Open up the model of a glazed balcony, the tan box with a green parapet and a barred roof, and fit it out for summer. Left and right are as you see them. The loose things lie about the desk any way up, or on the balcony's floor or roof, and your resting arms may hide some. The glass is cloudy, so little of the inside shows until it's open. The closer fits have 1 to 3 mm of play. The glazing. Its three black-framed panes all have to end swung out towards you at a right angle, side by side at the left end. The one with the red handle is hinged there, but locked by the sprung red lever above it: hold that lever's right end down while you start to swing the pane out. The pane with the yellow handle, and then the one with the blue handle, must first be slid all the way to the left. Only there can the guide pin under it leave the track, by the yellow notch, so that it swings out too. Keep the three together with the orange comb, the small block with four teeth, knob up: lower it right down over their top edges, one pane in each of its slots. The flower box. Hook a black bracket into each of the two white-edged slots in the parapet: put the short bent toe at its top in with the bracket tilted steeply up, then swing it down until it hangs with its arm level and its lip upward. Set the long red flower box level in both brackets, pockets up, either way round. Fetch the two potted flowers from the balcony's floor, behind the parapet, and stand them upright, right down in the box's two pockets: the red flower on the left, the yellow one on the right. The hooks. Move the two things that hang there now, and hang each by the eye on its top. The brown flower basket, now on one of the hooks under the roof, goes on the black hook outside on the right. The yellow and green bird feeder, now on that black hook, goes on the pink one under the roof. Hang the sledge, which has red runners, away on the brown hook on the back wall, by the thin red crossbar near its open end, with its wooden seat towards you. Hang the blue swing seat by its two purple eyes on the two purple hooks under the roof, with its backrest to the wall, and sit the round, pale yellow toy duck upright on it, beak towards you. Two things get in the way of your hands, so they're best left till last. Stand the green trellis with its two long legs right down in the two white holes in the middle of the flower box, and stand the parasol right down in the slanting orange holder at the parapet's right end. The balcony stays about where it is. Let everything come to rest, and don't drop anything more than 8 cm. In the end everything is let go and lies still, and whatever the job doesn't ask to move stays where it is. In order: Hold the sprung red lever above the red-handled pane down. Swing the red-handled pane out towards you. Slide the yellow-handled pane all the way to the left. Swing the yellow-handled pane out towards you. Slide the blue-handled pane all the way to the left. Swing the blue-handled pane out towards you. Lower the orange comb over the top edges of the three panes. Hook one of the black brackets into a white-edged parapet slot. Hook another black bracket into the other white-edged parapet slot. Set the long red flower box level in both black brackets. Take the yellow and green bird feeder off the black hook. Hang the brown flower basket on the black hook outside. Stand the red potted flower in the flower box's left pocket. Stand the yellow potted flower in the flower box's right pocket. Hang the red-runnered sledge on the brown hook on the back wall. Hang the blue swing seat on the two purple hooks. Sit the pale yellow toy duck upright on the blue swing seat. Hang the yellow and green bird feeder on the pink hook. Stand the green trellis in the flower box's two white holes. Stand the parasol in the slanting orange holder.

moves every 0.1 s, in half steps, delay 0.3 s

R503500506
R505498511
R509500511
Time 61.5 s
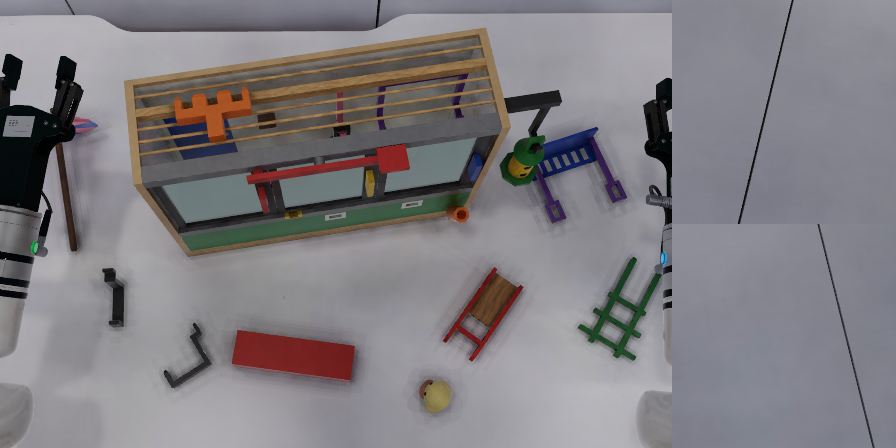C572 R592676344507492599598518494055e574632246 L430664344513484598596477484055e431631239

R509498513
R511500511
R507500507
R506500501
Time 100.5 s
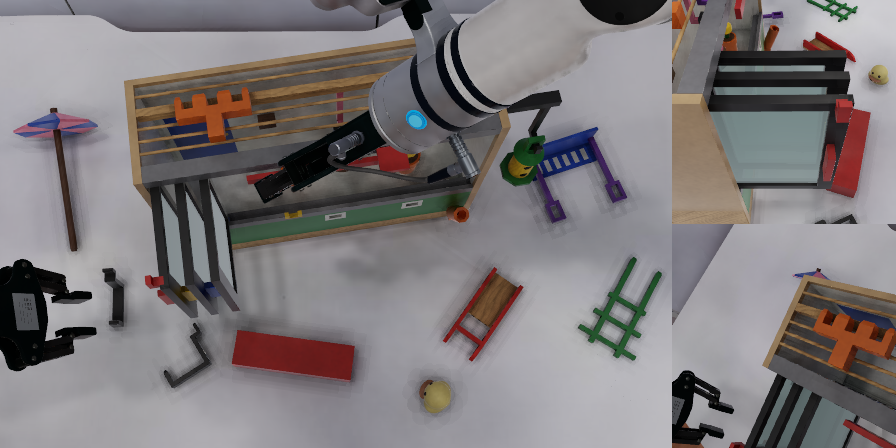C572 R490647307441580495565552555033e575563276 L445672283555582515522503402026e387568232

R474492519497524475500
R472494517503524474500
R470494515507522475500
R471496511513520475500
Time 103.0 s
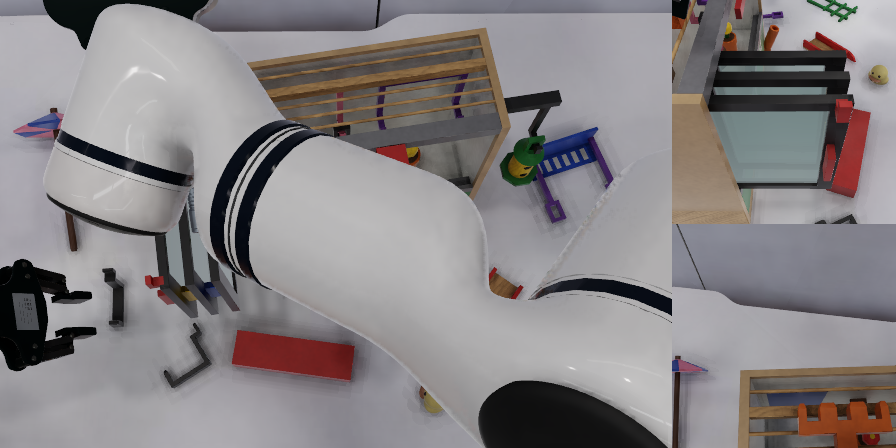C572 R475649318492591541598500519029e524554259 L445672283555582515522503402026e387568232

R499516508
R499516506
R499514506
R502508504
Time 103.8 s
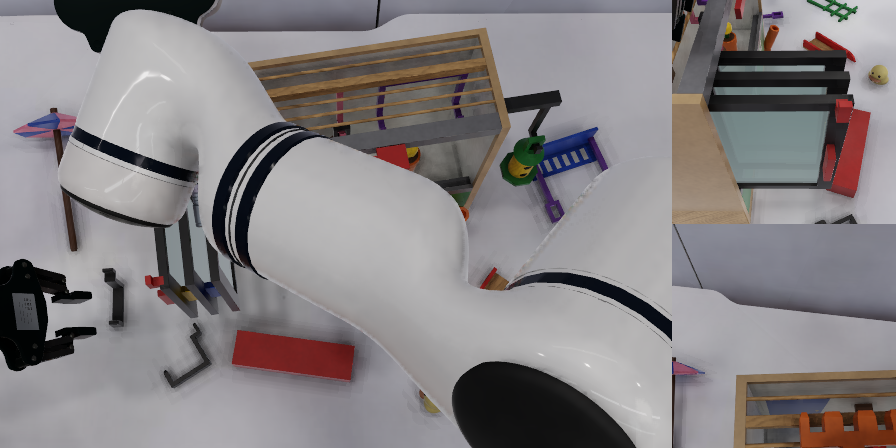C572 R475653320492591541598500519029e523558260 L445672283555582515522503402026e387568232

R500500500500500500494
R500500500500500500494
R500500500500500500494
hold
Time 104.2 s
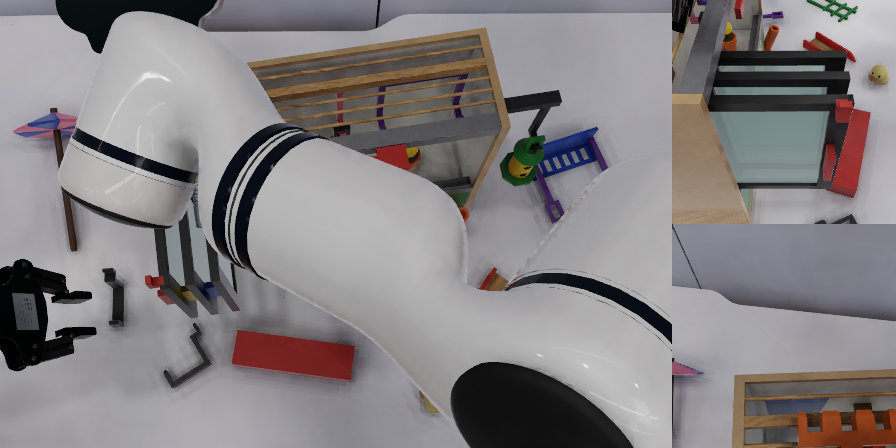C572 R475654320492591541598500518013e523558260 L445672283555582515522503402026e387568232

hold
R500486500
R500474500
R500460502
R500454504
R498468504
R498486502
hold
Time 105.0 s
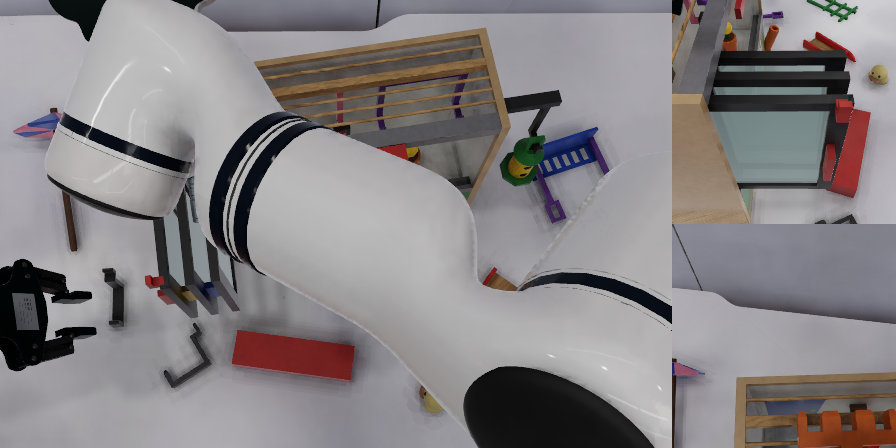C572 R476649319493591541598500518013e523556260 L445672283555582515522503402026e387568232

hold
R498496502
hold
hold
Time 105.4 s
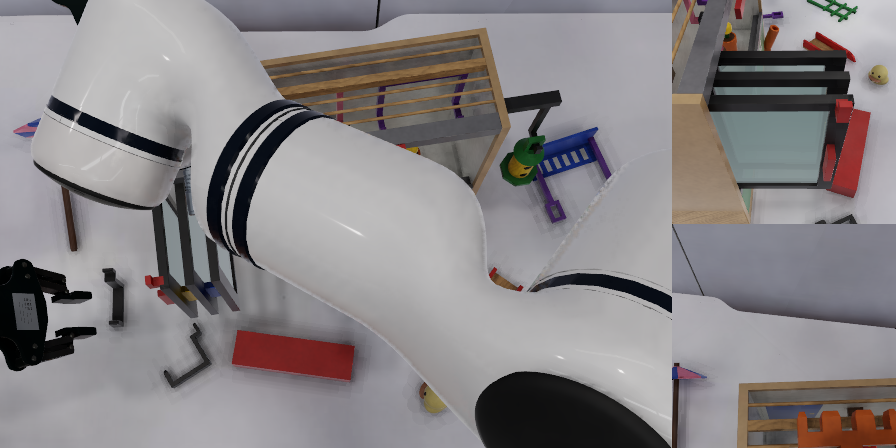C572 R476647320493591541598500518013e524554260 L445672283555582515522503402026e387568232

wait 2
R504488498498494502490
R506476497498486504490
R512472497497478506490
R517478496497470506490
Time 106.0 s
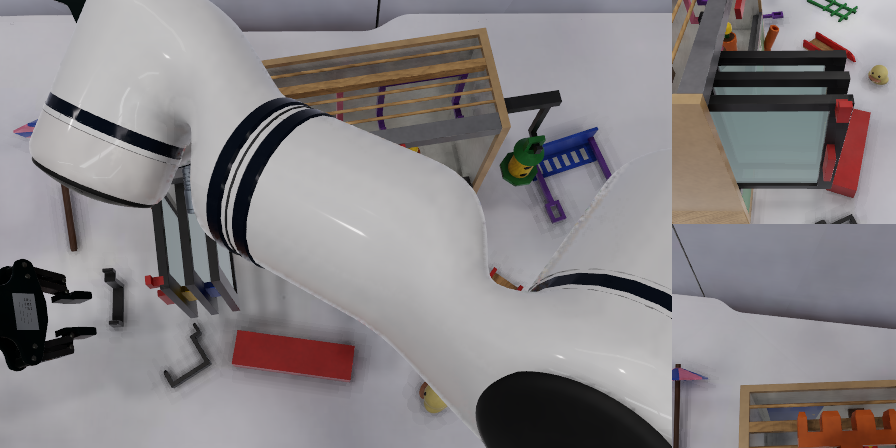C572 R475646319492591541598500519013e525553260 L445672283555582515522503402026e387568232

R521486494501466508490
R523490495503464508490
R523492493505464507490
R525494495507466507490
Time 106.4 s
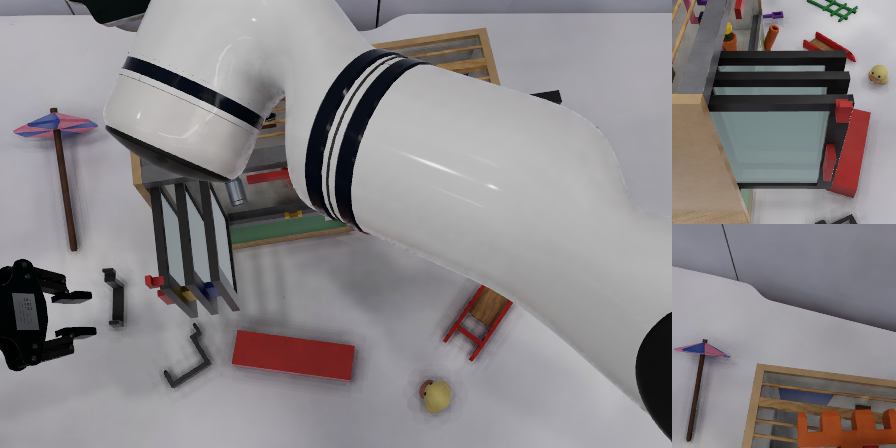C572 R477642317482591537592503538013e534547263 L445672283555582515522503402026e387568232

R525500491507464507490
R525502493509466509490
R525504493511466507490
R525504491511466507490
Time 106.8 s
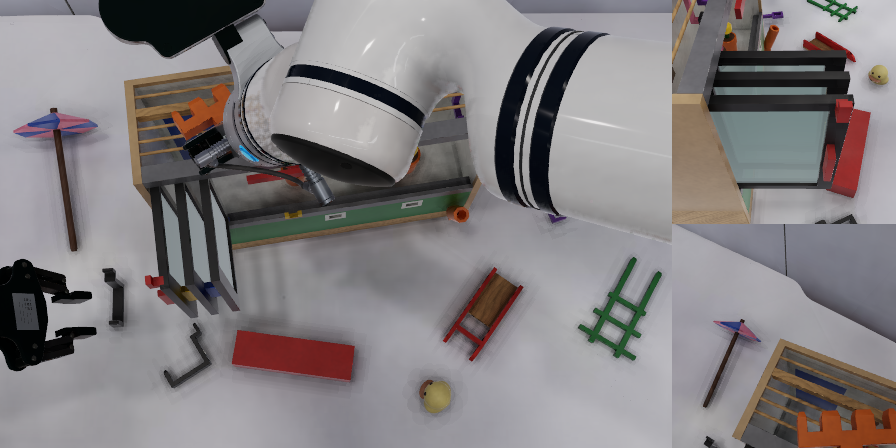C572 R481641315468589533578505562013e548542266 L445672283555582515522503402026e387568232

R525506491513468508490
R527508491515468508490
R525510489515466506490
R525510491517470506490
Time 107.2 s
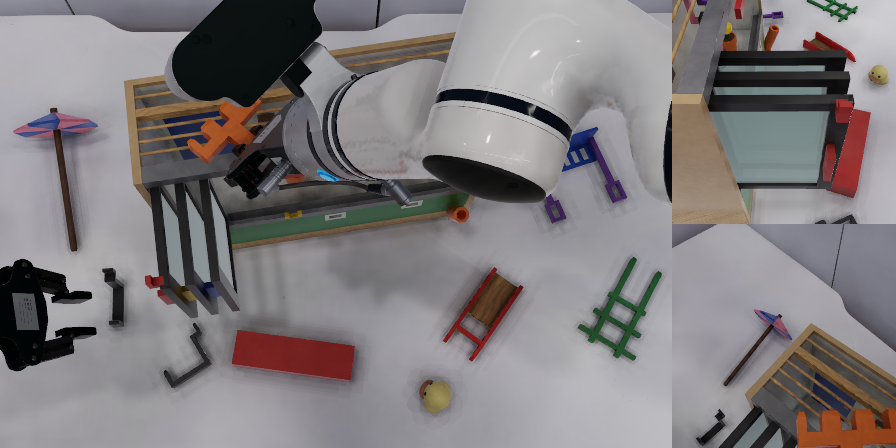C572 R485642312455584530559502581013e561542269 L445672283555582515522503402026e387568232

R527514489519472506490
R522512484519468506490
R520510486521468506490e536514500
R529516491522472504490
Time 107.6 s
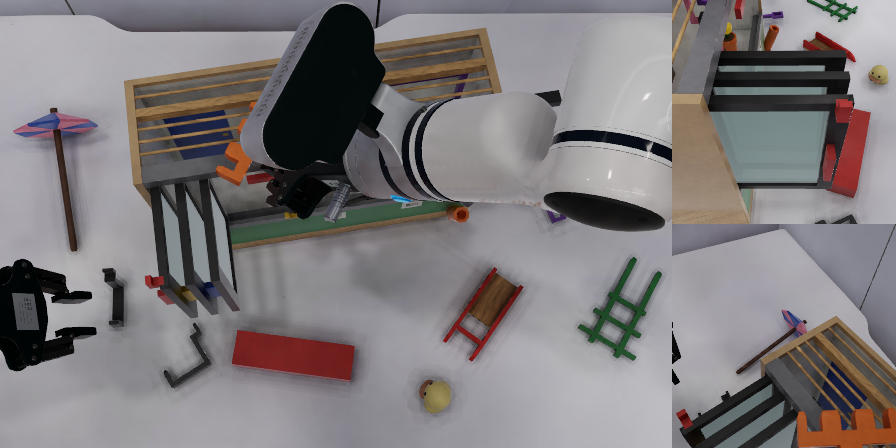C572 R490644310445579529538493592013e571544269 L445672283555582515522503402026e387568232

R518510486524470505490
R513510487525472507490
R517518488526476505490e493510507
R512516485526476505490
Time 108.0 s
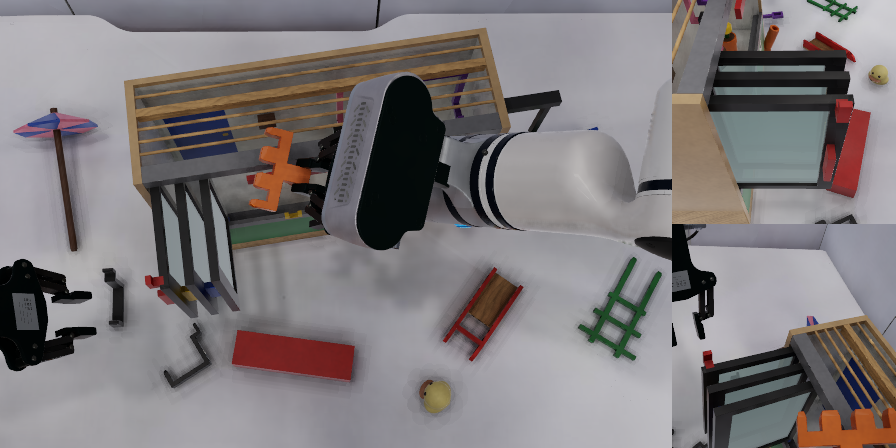C572 R495647307437573527516477596013e576545269 L445672283555582515522503402026e387568232

R512518483526476503490
R516524486526476501490
R515526488528478501490
R517528490528480499490
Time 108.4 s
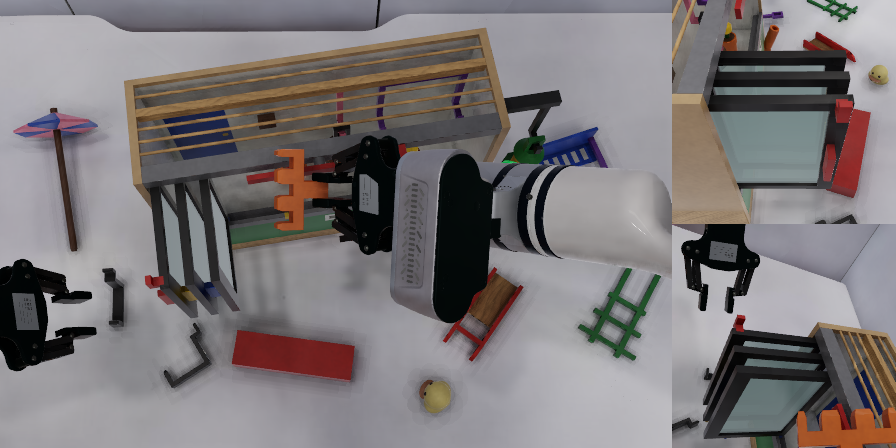C572 R499650306430565529498457590013e577547271 L445672283555582515522503402026e387568232

R515530490528482499490
R513530491530482497490
R515534494529484495490
R513534495529484495490e517552510
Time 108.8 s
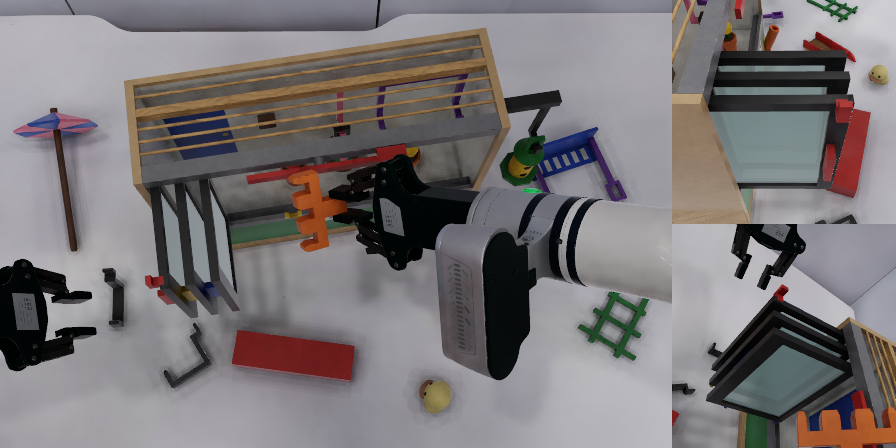C572 R502654304426559531483438577013e579554273 L445672283555582515522503402026e387568232

R513534495531484493490e517554508
R515536496531486493490
R511536495531486491490
R509536495531488491490
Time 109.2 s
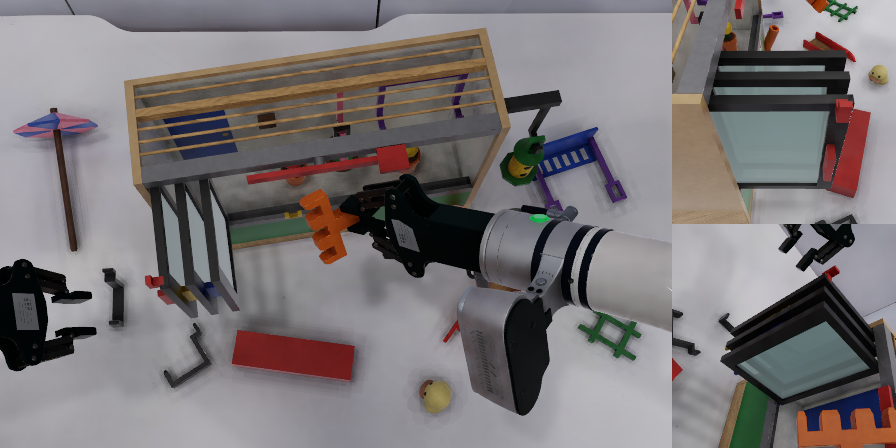C572 R505660304423554534471423557013e581563275 L445672283555582515522503402026e387568232

R507534495531490489490
R507536495532490487490
R505536494530490487490
R503536494530490487490
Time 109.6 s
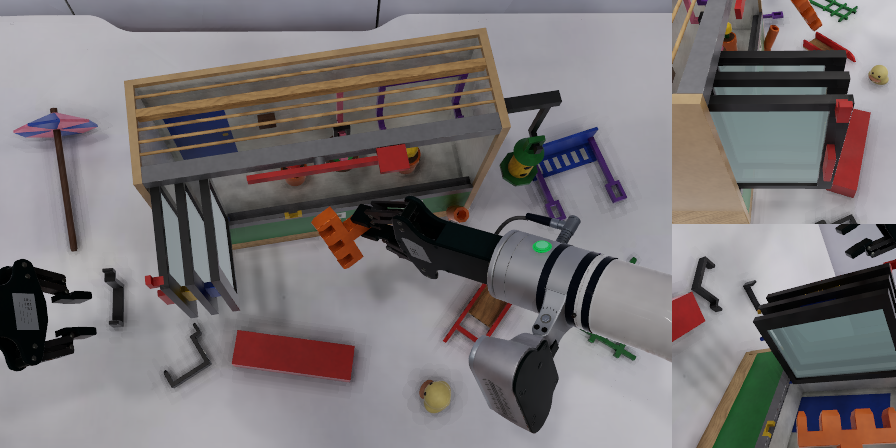C572 R508666304424551540460414532013e582573277 L445672283555582515522503402026e387568232

R501536494530492485490e503552494
R501536494530492483490e501552492
R503536492528494483490
R501534494530494483490
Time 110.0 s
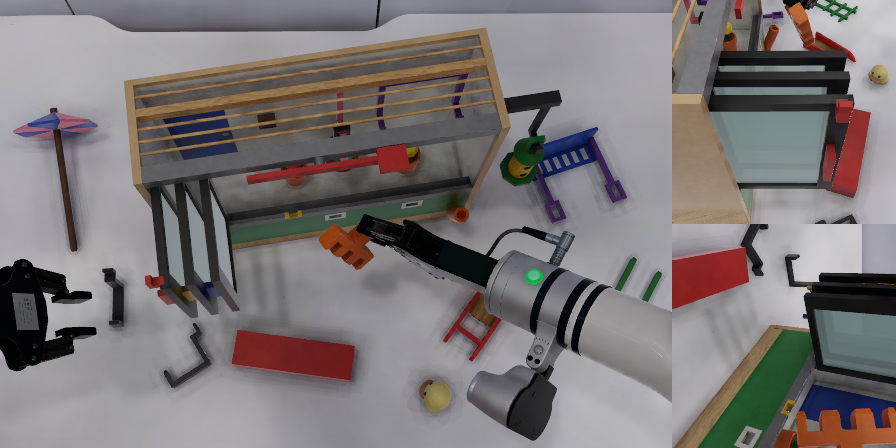C572 R509672304425548546449414507013e580583277 L445672283555582515522503402026e387568232

R497534492528494481490
R497534492529494479490
R493532491529494479490
R493534489529494479490
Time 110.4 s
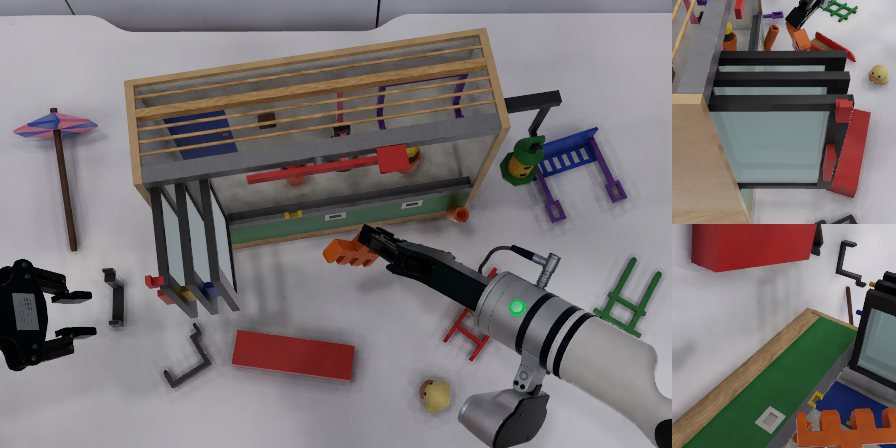C572 R510679304429546554438423484013e579592275 L445672283555582515522503402026e387568232

R489534489527496479490
R489534489527496477490
R487532487525496477490
R487532487525498477490e476548477
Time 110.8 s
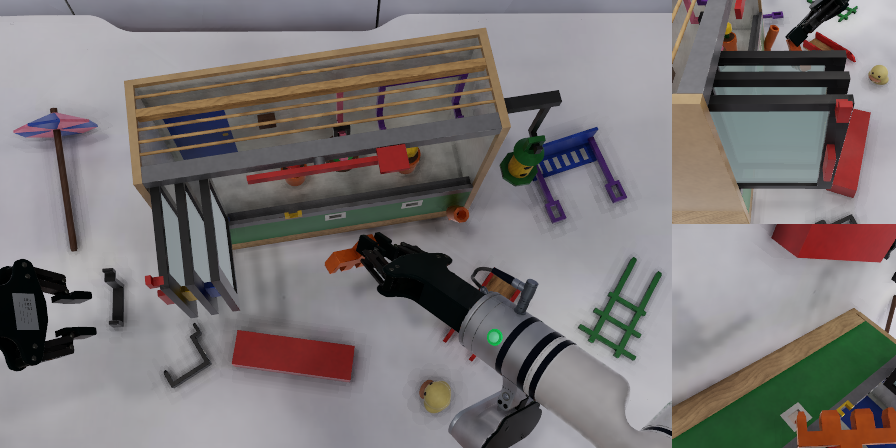C572 R510685304435545561427441466013e575601273 L445672283555582515522503402026e387568232

R485532486523498474490e477548473
R485534486523498474490
R483534486523498474490
R480536484521498472490
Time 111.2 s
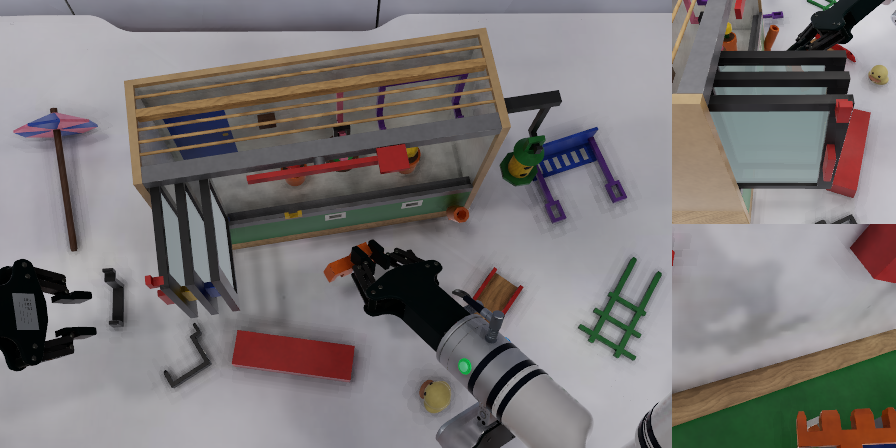C572 R508691303442543569419464454013e569610270 L445672283555582515522503402026e387568232

R478538483517500474490
R479536486512502479490
R483526486507502489490e499532470
R489522489e515526474
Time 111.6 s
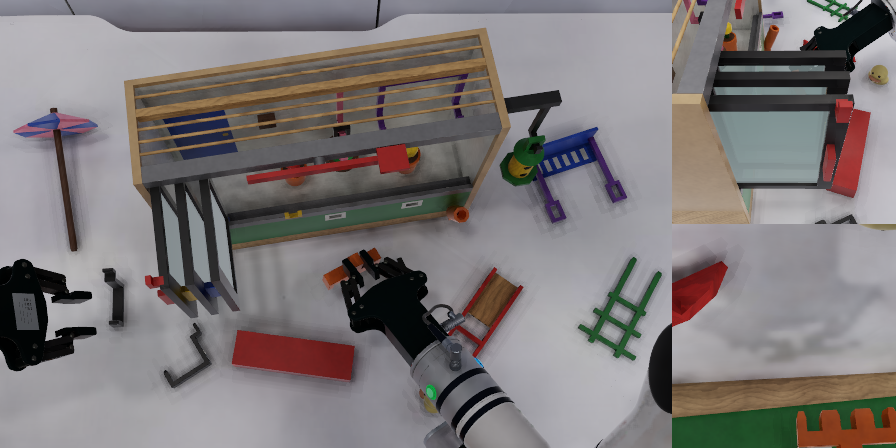C572 R506698302450543575415491449013e563618264 L445672283555582515522503402026e387568232

R501524492
R500520496500500498490
R495518493
R495514493e514514483
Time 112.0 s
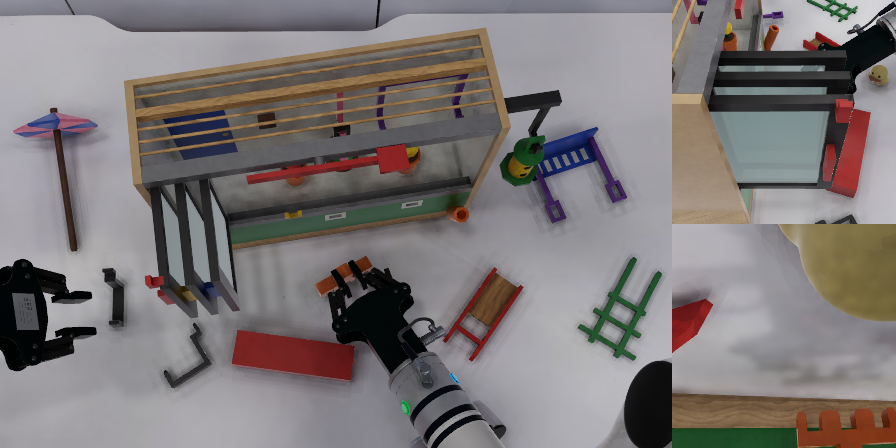C572 R504703301454542578414500449013e561624258 L445672283555582515522503402026e387568232

R497514494e518516482
R502518496
R504514498
R496506496
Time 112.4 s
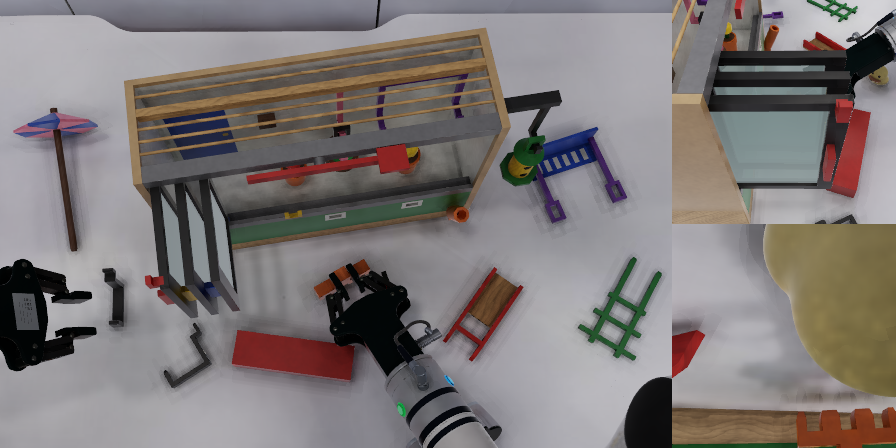C572 R503706301454542578414500449013e562626256 L445672283555582515522503402026e387568232

R495502493
R496500496
R496500496
R496500496
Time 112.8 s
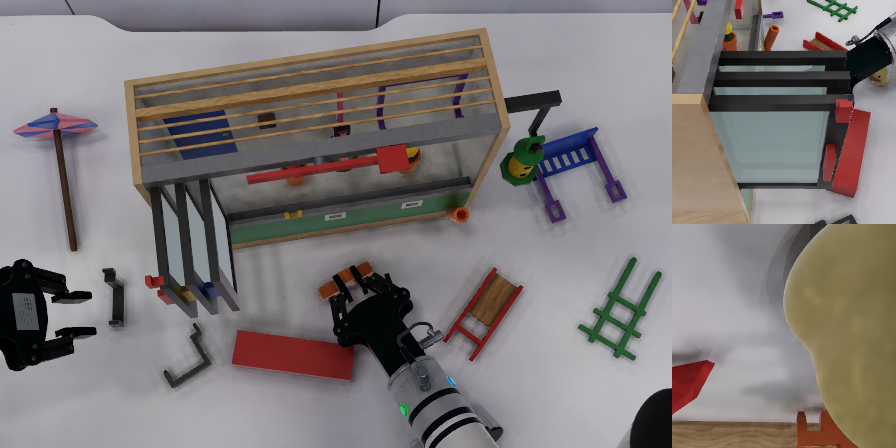C572 R504708301454543578414501449013e563628254 L445672283555582515522503402026e387568232

R496500498
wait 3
R500500500500500500522 L511490491503504506500
R500500500500500500522 L522482482505508513500
R500500500500500500518 L535472474508518519500
L541466474511524525500
R505498494e521506492 L553464476513530528500
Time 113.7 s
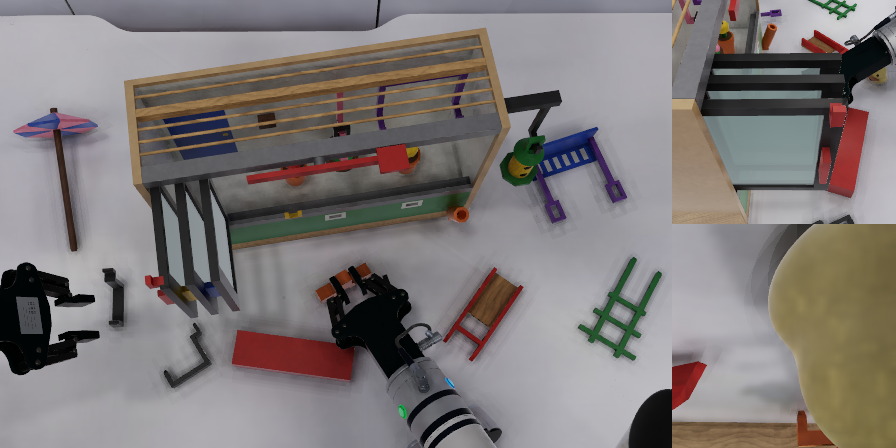C572 R504708301454543578414500449024e563628254 L447671281553583515521504402026e388565233

R507494489e529506491 L559464480515534528500
R518494480 L565470491515538526505
R523488478 L570478500515540526505
R544480487500502498500 L572494506515540524506
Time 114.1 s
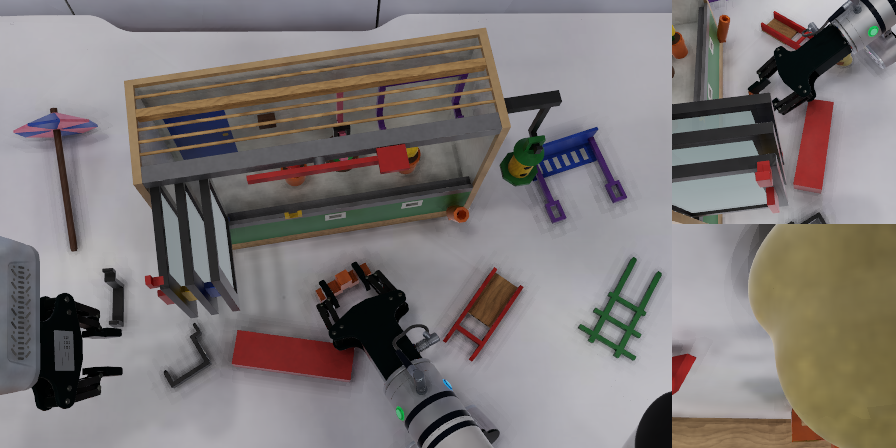C572 R503707300454542578414500449034e565628253 L455667273540591511508508401026e396552240

R565476497498504496500 L570506508515542524500
R556482506501504494500e549486508 L544508503508530515500
R555480508501504494500e550486506 L536512502507524511500
R566480503498506496500 L531518510507516513500
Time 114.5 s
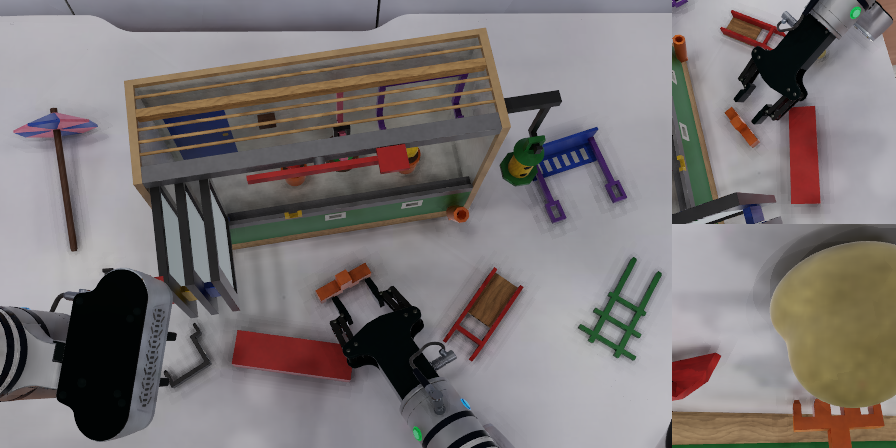C572 R508704295454543578414500449034e570628254 L467665273525596511485516402031e413543254

R581476509499506494500 L543518509508524515500
R556482506 L528514503505516511500
R555480508500504496500 L527516509505516511500
R562474505500504496500 L530522519507518513500
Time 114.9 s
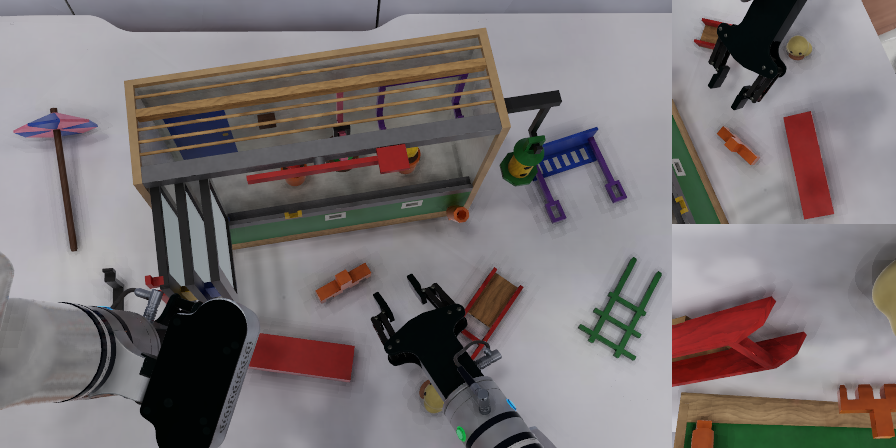C572 R519700295457545578413502451034e579624256 L474667274518598513469518407032e425545263

R578472509501506494500 L540524519507520513500
R555480510 L525518509503514508500
R555480510500504496500 L524520515503514510506
R564474505500504496500 L527526525505518513506
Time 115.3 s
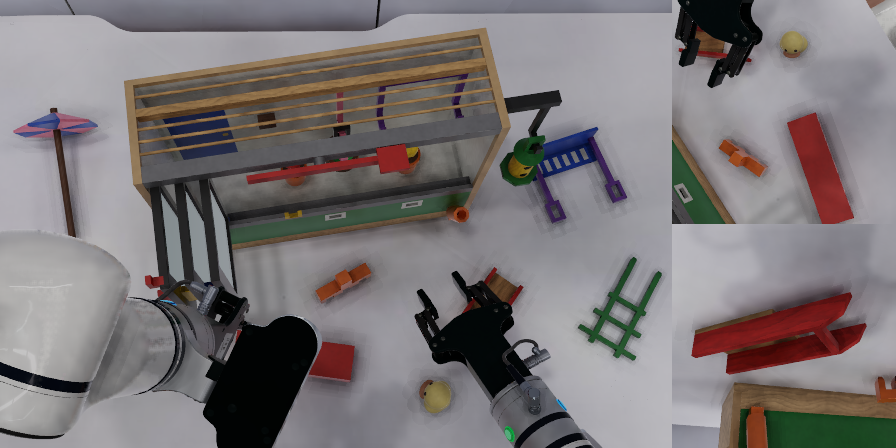C572 R531695296461547579412504453034e587619258 L480671277511598516456519412032e437548268

R578470509501504494500 L535530528504520515500
R553480508501504494500 L522522517503512510500
R555478508501504494500e539468494 L524524519503514510500
R562474505500504496500e545462493 L529530529503520512500
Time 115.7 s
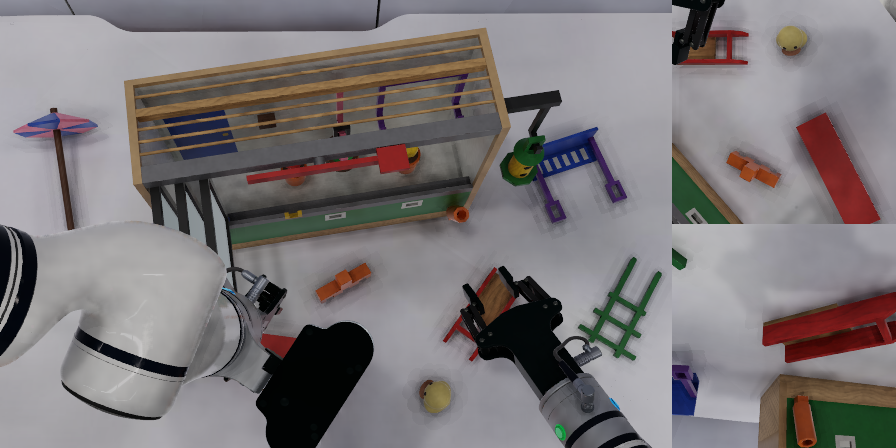C572 R542691296463548580411506455034e593613259 L485675282505598518445518419037e448552271

R580474507499506494500 L534534534502520514500
R568478506499504494500 L536540534500522516500
R554478506 L538544537500524516500
R540484506500502496500 L531540528501518512500
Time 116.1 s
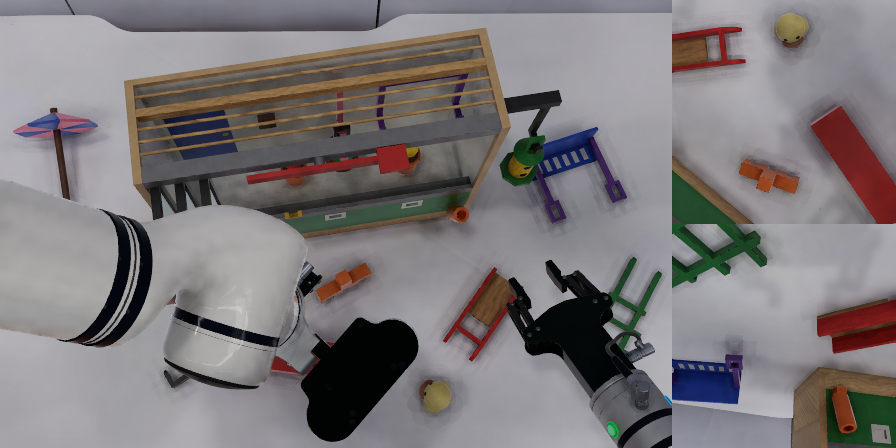C572 R553687297467549580410508457034e600607258 L491681288499598520434515427038e458558272

R522490504 L526540521499516512500
R508496503 L524538521499516512500
R504500500 L522536519499512510500
R504500502 L517530512497510508500
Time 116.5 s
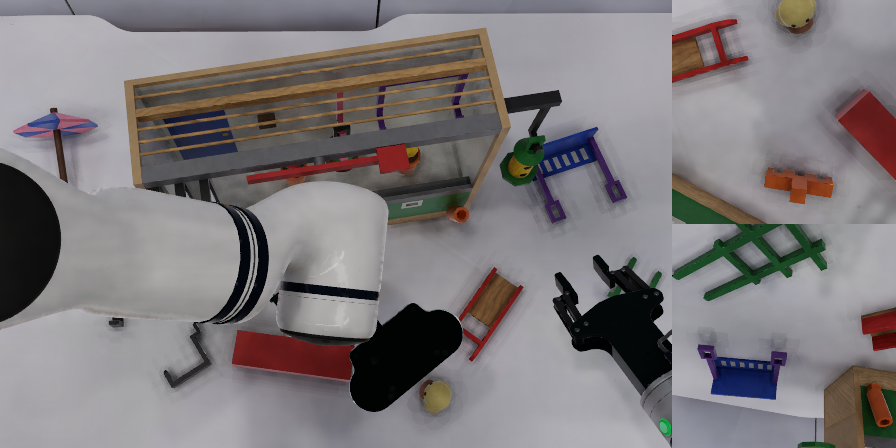C572 R562683297469551581409510459034e605601258 L497688296493597522421508439038e467568272

R504500502 L511520505498506504500
L508520501500504502500
L506520503
L504518502500502502500
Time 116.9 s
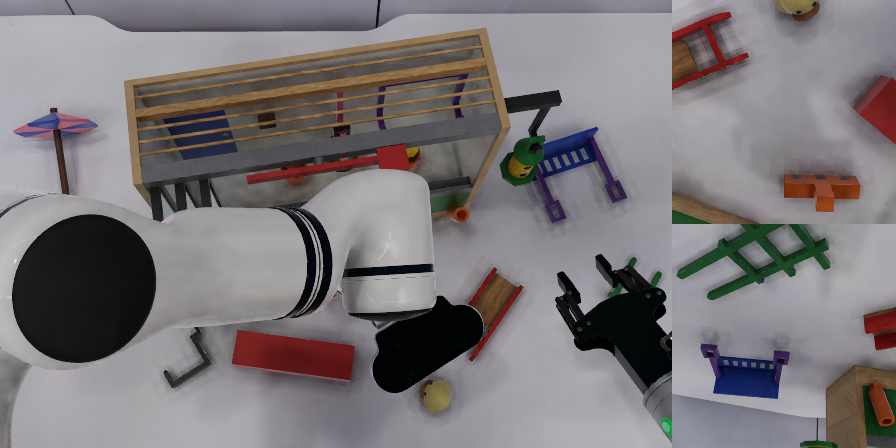C572 R562683297469551581409511459034e605600258 L501694300488597523416502446038e473577270

L502516504
L502516502500502502500
L502516502500504502500
L502514500
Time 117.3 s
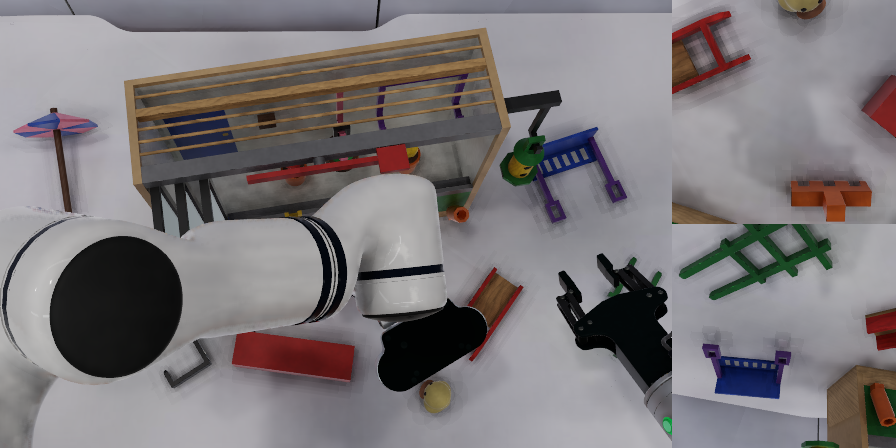C572 R563683298470551581409511459034e605600258 L502697301488597523415502448038e475581269

L500508500
L500504500
hold
hold
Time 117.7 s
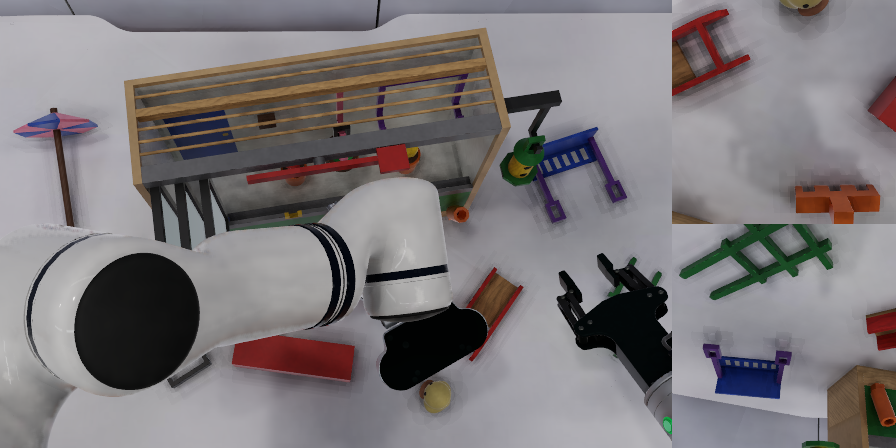C572 R563683298470551581409511459034e605600258 L503699302488596523414501450038e476584268

hold
hold
L500504498
L500506498
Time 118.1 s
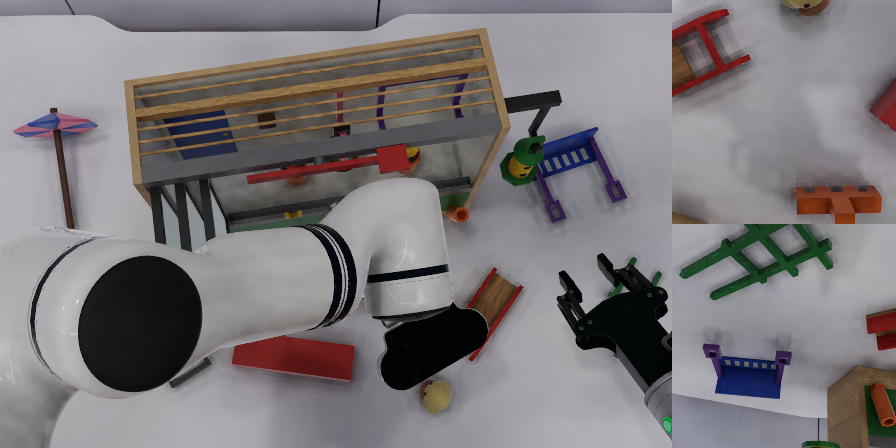C572 R563683298470551581409511459034e605600258 L503700302488596523414501449038e476585268

L500510496
L502512496
L504516496
L504518496
L502518498
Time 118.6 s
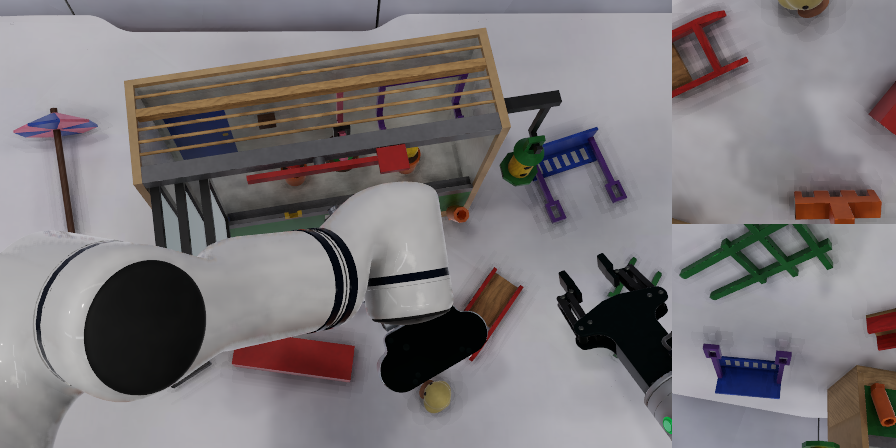C572 R563683298470551581409511459034e605600258 L503701301487597523414501449038e477586267

L500516500
L500514502
L500514502
L500514502
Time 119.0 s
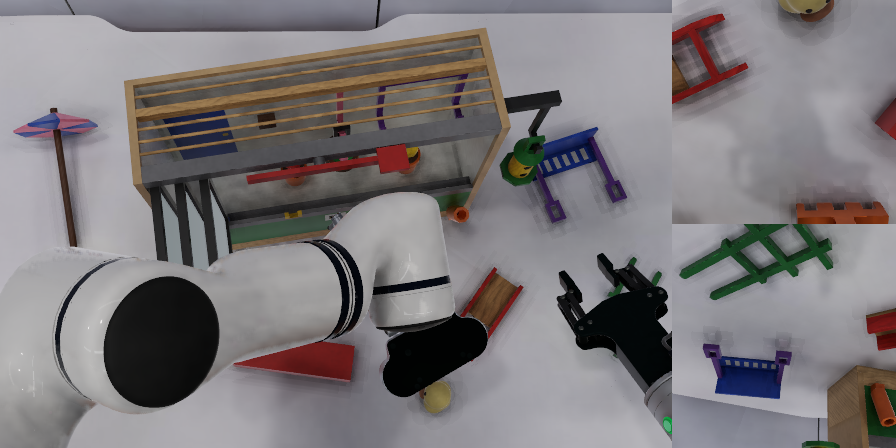C572 R563683298470551581409511459034e605600258 L504704301487597523414501449038e478589266

L498514502
L498514502
L498514502
L500510500
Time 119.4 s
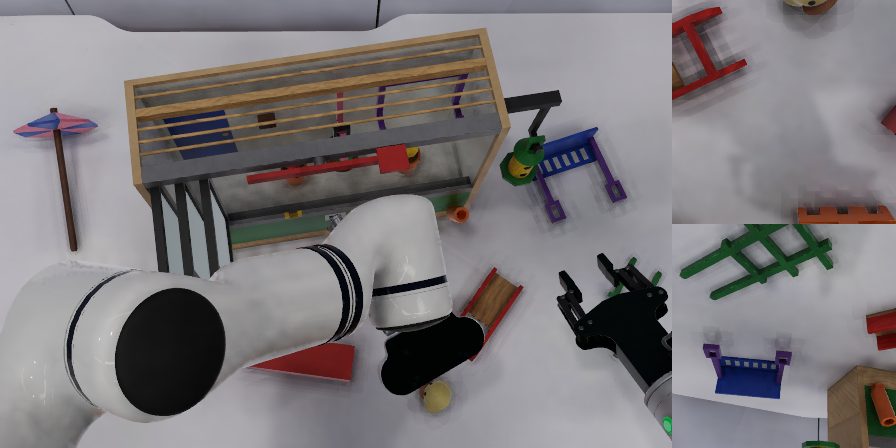C572 R563683298470551581409511459034e605600258 L504707302487596523414501449038e478591265

L500504500
L502500500498500500468
L502500500498500500468
L500500498500498500479
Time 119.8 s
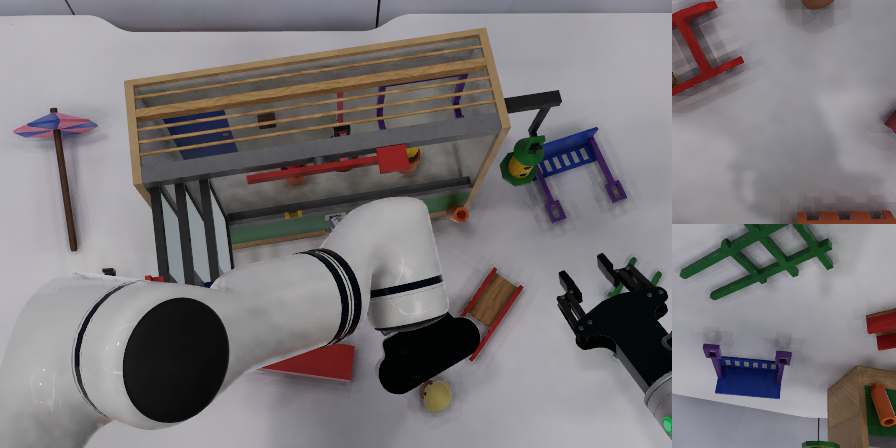C572 R563683298470551581409511459034e605600258 L503709302487596523414501449038e478593265

L500500498500500500493
L500500498500502500494
L500500498500500500494
hold
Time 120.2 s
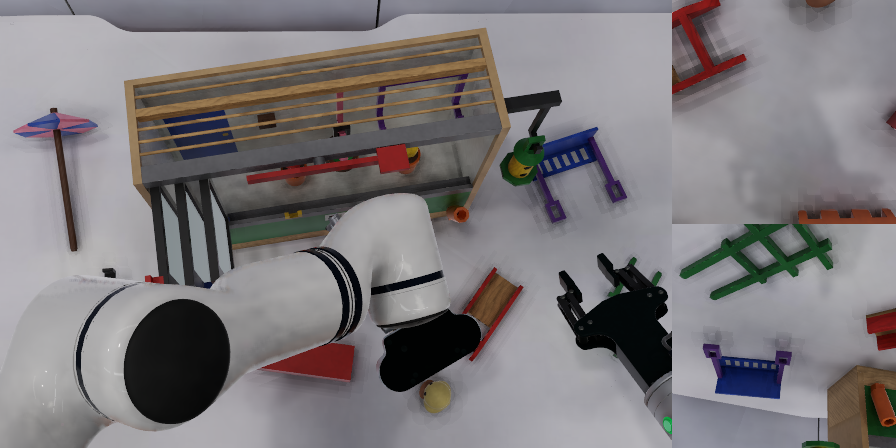C572 R563683298470551581409511459034e605600258 L503709302487597523414501449013e478594265

hold
L500488500
L500476500
L499460506
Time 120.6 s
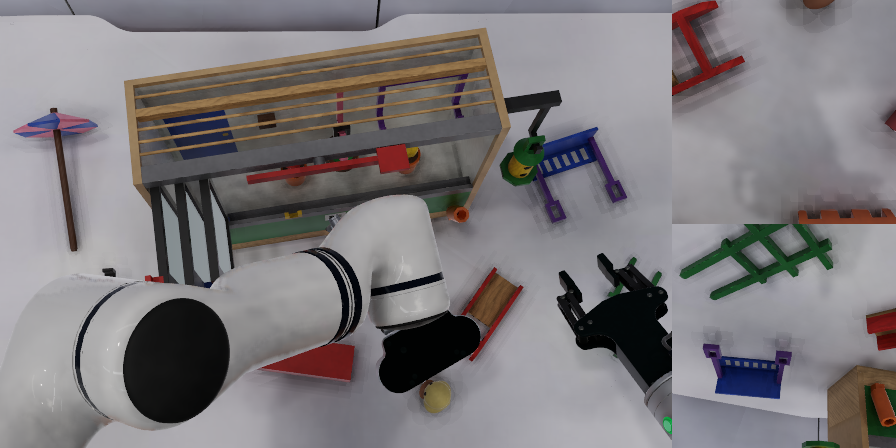C572 R563683298470551581409511459034e605600258 L503709302487597523414501449013e478593265

L501454508
L501468510
L501486510
L502496504
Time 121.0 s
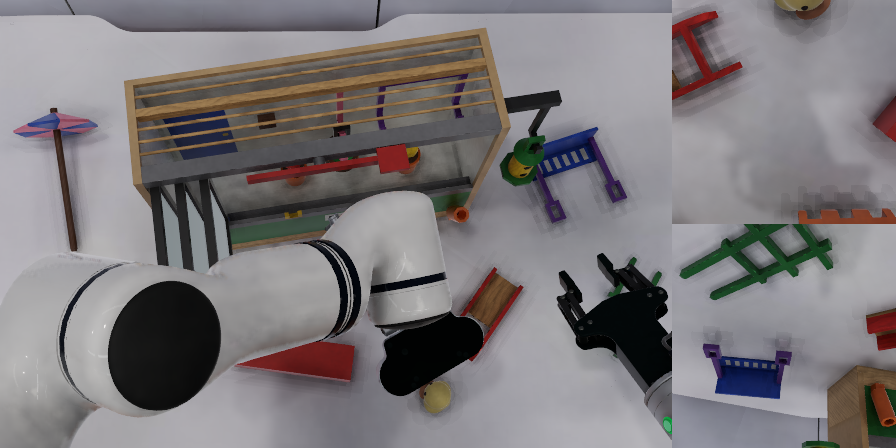C572 R563683298470551581409511459034e605600258 L503704301487597522414500449013e478589266

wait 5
L498476502
L496456502500502500490
L487424507500506500490
L479404508498510500490
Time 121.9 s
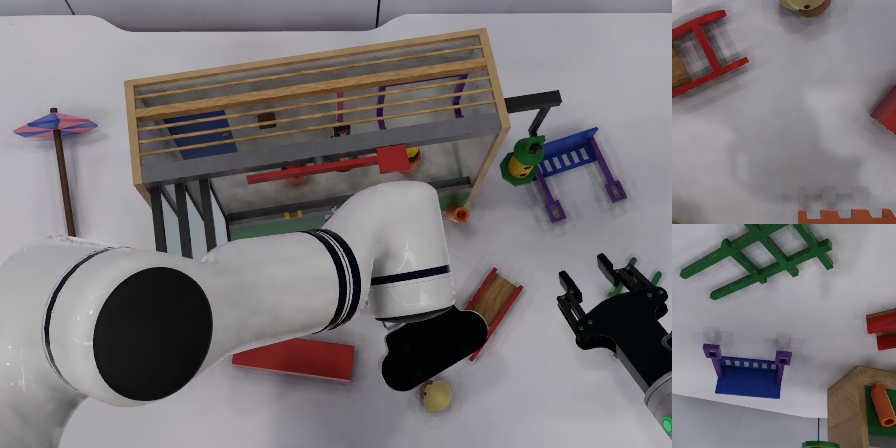C572 R563683298470551581409511459034e605600258 L503701301487597522414500449013e477585267

L472388513500512500490
L468384513500512498490
L464384512500512498490
L462384514500510498490
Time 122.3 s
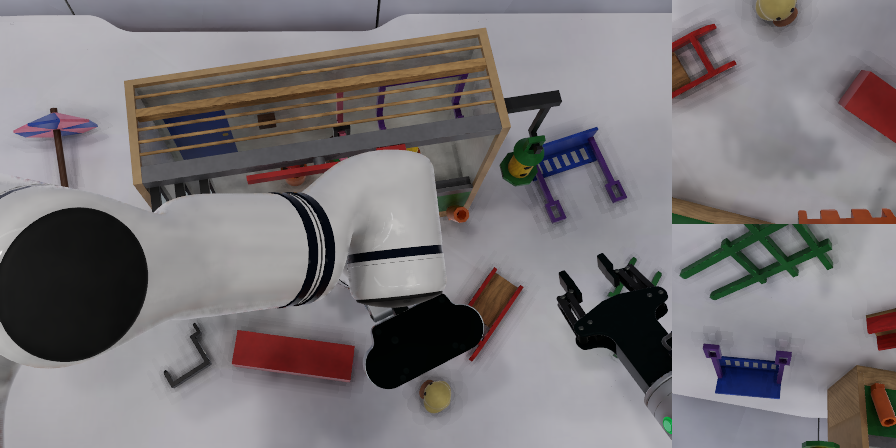C572 R563683298470551581409511459034e605600258 L500686301488597521411499455013e472571270

L458386513500512500490
L456388511502512498490
L443400510502514498490
L431410508502514498490
